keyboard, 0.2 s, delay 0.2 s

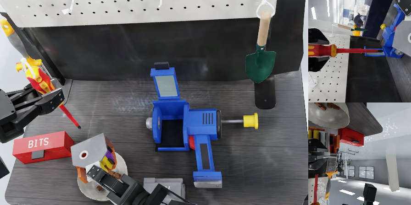R -257 696 266, -79 17 59, -13 -99 10, 7. L -296 530 371, 78 27 57, -62 13 78, 24. Camera 856, -16 84 52, 98 19 0

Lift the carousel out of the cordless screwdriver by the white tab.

R> x7 L> d6 f3 w13 q8 j2 x24
